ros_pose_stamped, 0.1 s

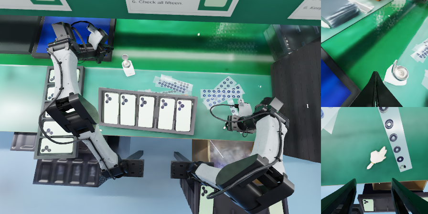R 218 -354 71, -2 2 -100, -8 -100 -2, 60. L 547 239 155, 51 -63 -59, -76 -65 3, 0. Camera 149 -7 780, 20 0 -98, 4 -100 0
right_pose: {position: {x: 0.2179, y: -0.3537, z: 0.0707}, orientation: {x: -0.999, y: 0.040, z: 0.008, w: 0.009}}
right_gripper: {position: 0.0604}
left_pose: {position: {x: 0.5468, y: 0.2393, z: 0.1548}, orientation: {x: 0.812, y: -0.367, z: 0.407, w: 0.201}}
left_gripper: {position: 0.0000}

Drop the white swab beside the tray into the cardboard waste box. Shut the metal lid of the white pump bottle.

right_pose: {position: {x: 0.2208, y: -0.3548, z: 0.0676}, orientation: {x: -0.996, y: 0.093, z: 0.008, w: 0.010}}
right_gripper: {position: 0.0598}
left_pose: {position: {x: 0.5497, y: 0.2273, z: 0.1496}, orientation: {x: 0.811, y: -0.368, z: 0.410, w: 0.196}}
